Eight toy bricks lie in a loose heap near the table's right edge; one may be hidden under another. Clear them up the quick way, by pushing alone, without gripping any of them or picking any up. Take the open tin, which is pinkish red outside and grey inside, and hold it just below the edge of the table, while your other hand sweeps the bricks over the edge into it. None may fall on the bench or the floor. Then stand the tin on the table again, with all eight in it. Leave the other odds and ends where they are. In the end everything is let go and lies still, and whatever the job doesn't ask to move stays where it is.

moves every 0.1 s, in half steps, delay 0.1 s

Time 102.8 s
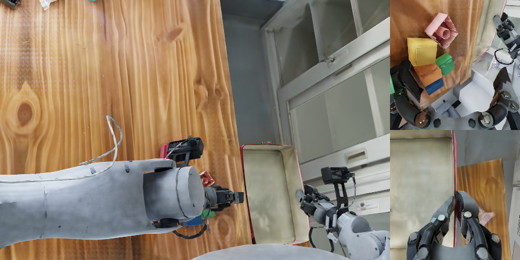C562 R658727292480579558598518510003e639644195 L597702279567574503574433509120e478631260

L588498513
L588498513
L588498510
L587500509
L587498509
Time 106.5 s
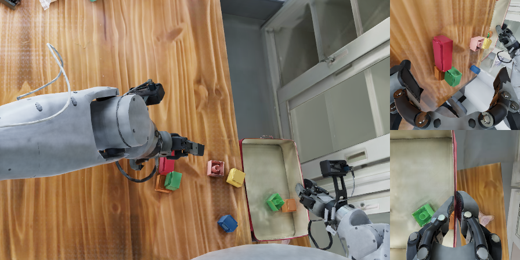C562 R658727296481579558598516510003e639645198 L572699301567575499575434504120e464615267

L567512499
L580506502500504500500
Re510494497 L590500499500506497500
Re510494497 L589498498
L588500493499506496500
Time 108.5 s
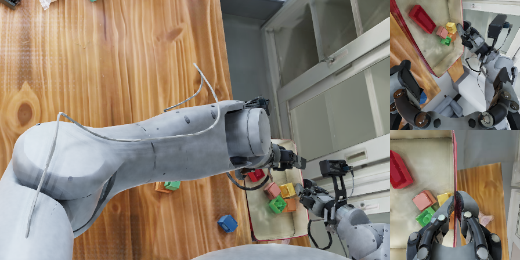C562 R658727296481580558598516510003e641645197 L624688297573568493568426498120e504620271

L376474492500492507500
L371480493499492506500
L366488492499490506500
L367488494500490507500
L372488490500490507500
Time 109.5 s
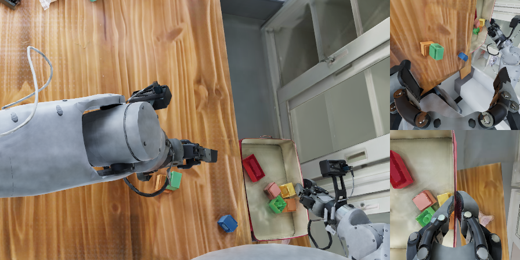C562 R658727296481580558598516510003e641645197 L570680293567575502574433508120e454612262

hold
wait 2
R500500493 L500506497500508500500
R501500484 L500510497500518500500
R504502462 L498524497500536503500
R507502447 L498532494501552502500
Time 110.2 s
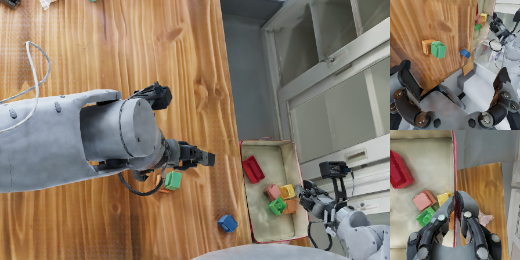C562 R658727295481579558598516510003e640644196 L569682291567574495574433500120e455611264

R508504438498502501498 L498540497502560503500
R508502438 L495542496501562504500
R506502452 L499544498500556503500
R505502466e509480478 L500546500501550502500
R503500485e513484487 L503558500501528502500
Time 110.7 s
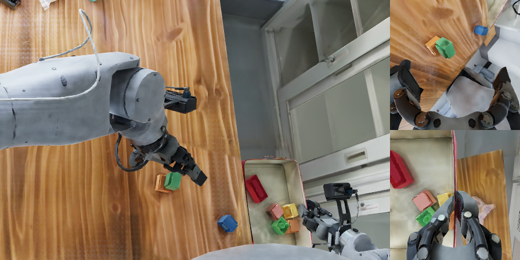C562 R659727283481579558598517509003e639640188 L568691287555574461563433462120e469607274

R501502492 L505566504501506502500
L516552485
L531530471
L547512456
L556506448
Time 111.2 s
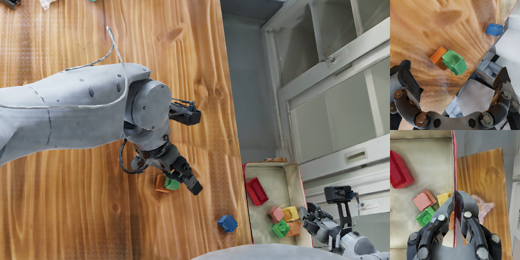C562 R659727281481579558598517509003e641638187 L572702285552575459561434457120e478612275

L561500441
Re513492497 L559500442
Re513492497 L559500442
L560500444
L561500448497486500500
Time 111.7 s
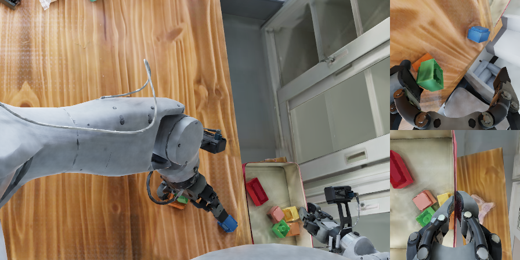C562 R659727281481579558598517509003e642637187 L587702272551575459561434457120e484616274

L563500454499472498500
L566498457499466498500
L569496462499464498500
L573494477498462497500
L574496489498462497500
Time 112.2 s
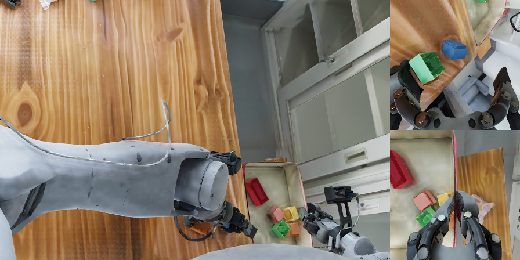C562 R659727281481579558598517509003e642637187 L603703264560576475572435475120e489625269

L575496503498462497500
L578496511496462498500
L578498513496462498500
L580498512498464497500
L578500506497480500500
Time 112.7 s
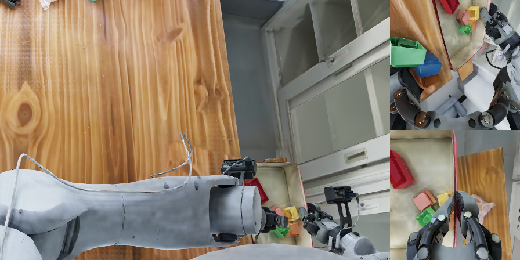C562 R659727281481579558598517509003e642637187 L622702269566575497575434500120e501634259

Re509494498 L578500503497494500500
Re509494498 L562500505
L548500504
L517486499
L495470496
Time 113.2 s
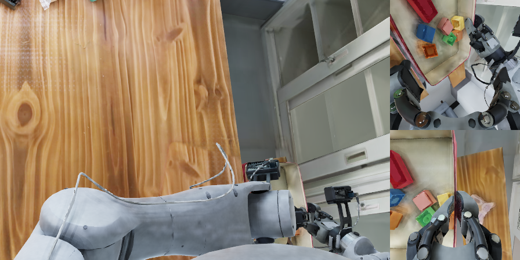C562 R659727281481579558598517509003e643637186 L637702270566575500575434505120e515634256

L468440501
L452418504
L431426518
L413446528e405480540
L390472544500496500500e390470541
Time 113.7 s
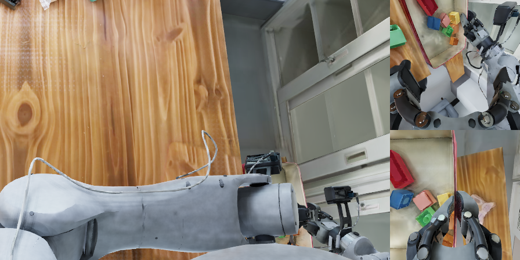C562 R659727281481579558598517509003e643637186 L626687271567575499575434506120e503634260

L382482550
L375492550501496502500
L378490551
L379488549500496500500e392440510
L379488552e395432504
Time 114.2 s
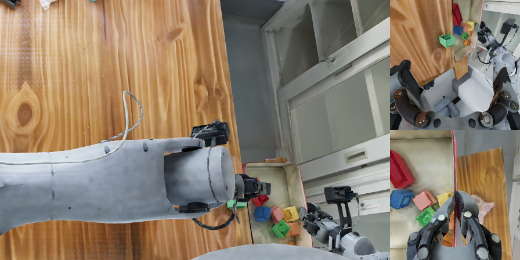C562 R659727281481579558598517509003e643637186 L596683282567574500574433507120e475625264

L379490549502496503500
L384490549
L417492533
L444498525
L478498507
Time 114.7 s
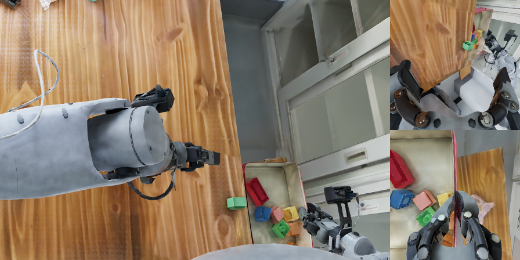C562 R659727281481579558598517509003e643637186 L571680292566575502574434509120e455613262

L491500504
hold
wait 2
L516506495
L534510489
L575522470
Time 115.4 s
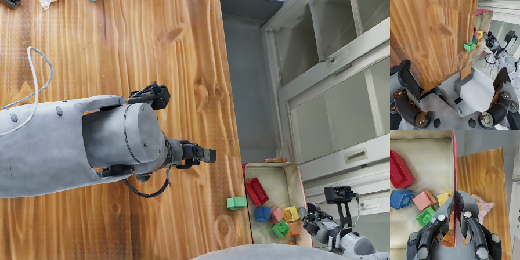C562 R659727281481579558598517509003e643637186 L571681293566575503575434508120e456613263

L604530461
L624534448
L625536450
L616534451499502498500e603534512
L607532456e600524509
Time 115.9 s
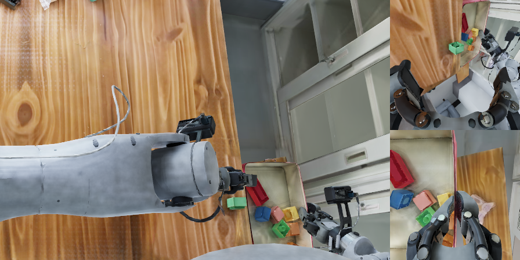C562 R659727281481579558598517509003e643637186 L597688284566575503574434508120e476624266

L572548473
L547562482
L529562495
L532546499
L555522503
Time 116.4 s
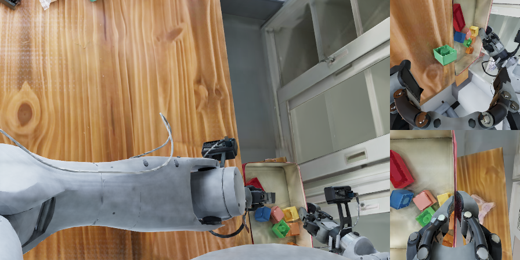C562 R659727281481579558598517509003e643637186 L612700279567575503574433508120e493629266

L576510505
L594498504
L592498508
L574498509
L556500505
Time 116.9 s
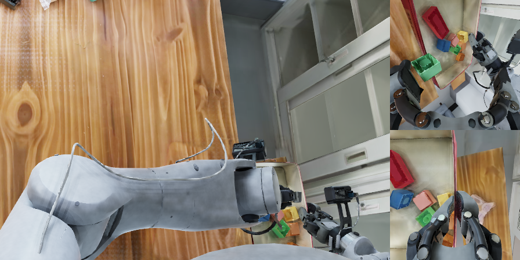C562 R659727281481579558598517509003e643637186 L632702281567575503574434508120e512628264

L521490501
L496474498
L470442500
L456418501
L435424507
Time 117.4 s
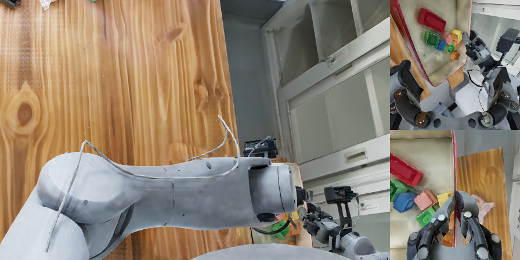C562 R659727281481579558598517509003e643637186 L632695281566576503575435508120e512626265

L417442513
L393468524
L385480527
L379488529
L379488529e386452506
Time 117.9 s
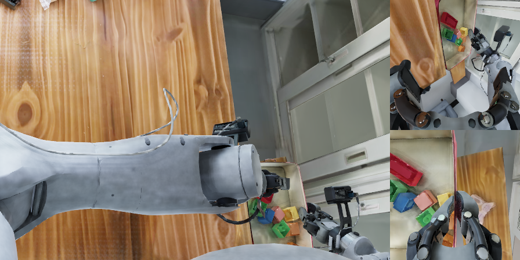C562 R659727281481579558598517509003e643637186 L608684285566575502574434508120e486623269

L379486529e390444501
L376490529501498502500
L384490526
L388492525
L419494519
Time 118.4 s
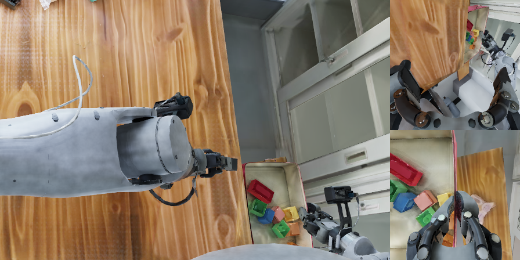C562 R659727281481579558598517509003e643637186 L578681291567574503574433508120e461612267

L447496516
L478496504
L492500503
hold
hold
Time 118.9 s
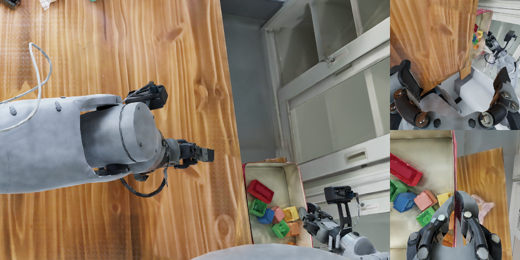C562 R659727281481579558598517509003e644636186 L569680293566575503574434509120e452607263

hold
R506488501 L484494499
R511476502 L466490498
R518446504 L423478501
R520422507 L393468501
R517404509 L374464506
R512398509 L371462503
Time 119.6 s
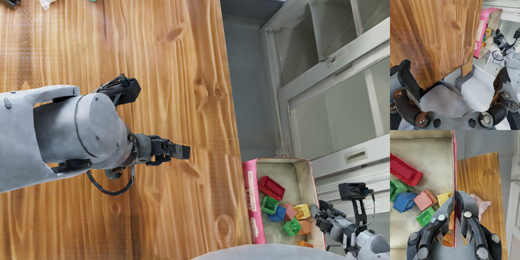C562 R662715282480579558598518509003e645633183 L552675293567574502574433508120e442600255

R500406510 L373464501
R493418513 L378464502
R472442519 L410474504
R455460524502498496498 L440482503
R423480534504498495498 L473492501
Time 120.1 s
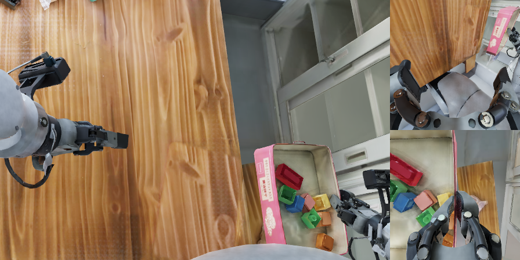C562 R659696286481580558598516509003e646628179 L526667293567574503574433508120e429589238

R400492541501500494498 L490498503
R382492550502500496498
R376488555505498496498
R371490555505498496498
R371490555505498496498
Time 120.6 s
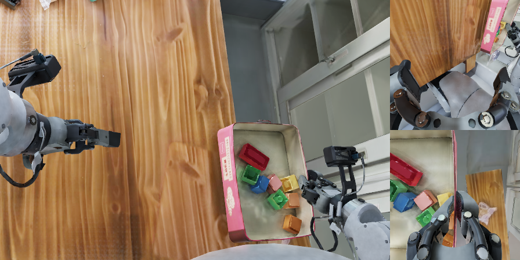C562 R635695296488581558599509508003e640634182 L523667293567575503574433508120e428588236

R370488557503498498498
R370488557503498498498
R384486553505498496498
R401488545
R430500531502498499498
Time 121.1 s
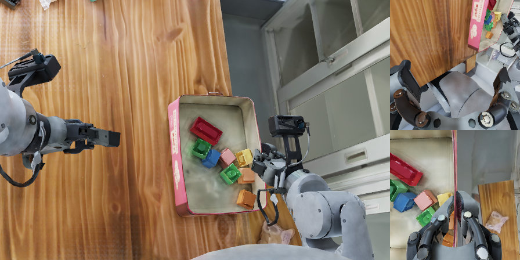C562 R607694308492580559600504509003e632645192 L523667293567575503574433508120e428588236

R453510524
R476528511
R490538507
R498536501
R498526501
